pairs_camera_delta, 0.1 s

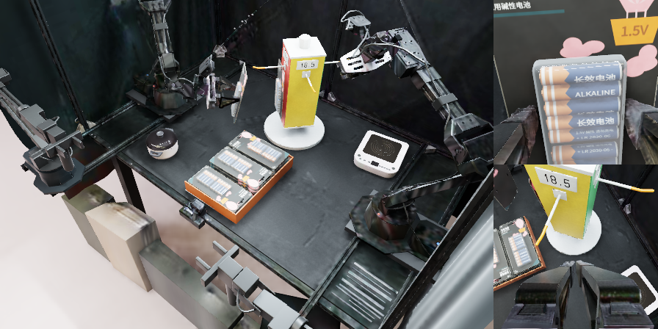R 283 -253 1073, -28 17 95, 89 -32 32, 0. L -39 -241 1278, 98 7 21, 9 76 -64, 50. Camera 963, 0 -69 -73

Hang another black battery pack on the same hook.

R: position x=+0 y=+0 z=+0 rotation rx=-0.1 ry=+0.0 rz=+0.0 | L: position x=+11 y=-8 z=+2 rotation rx=+0.1 ry=+4.1 rz=-6.9 grip=-13
